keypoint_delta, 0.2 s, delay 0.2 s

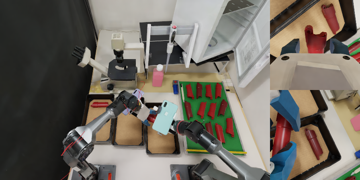R 126 866 356, -38 78 50, 47 -31 83, 32. L 75 866 382, 39 91 17, 48 -35 80, 55. Camera 1007, -2 83 56, 100 2 0

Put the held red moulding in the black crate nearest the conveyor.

R500500500503498505497501495 L500502503492503493508494517
